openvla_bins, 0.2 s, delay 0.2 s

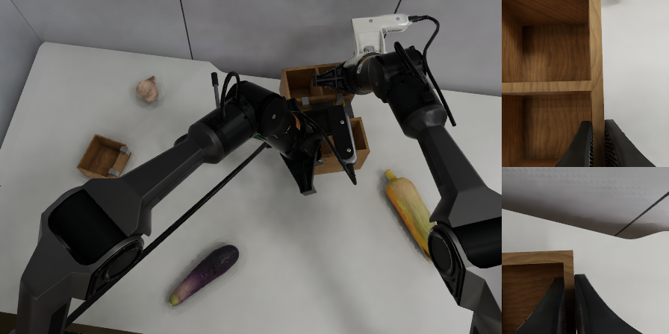R 183 -171 829, -8 -17 98, 99 -12 6, 5. L 112 -15 771, 47 28 84, 13 91 -38, 6. Camera 865, 0 -36 -93

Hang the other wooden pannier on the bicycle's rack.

128 128 128 128 128 128 0 128 128 128 128 128 128 0
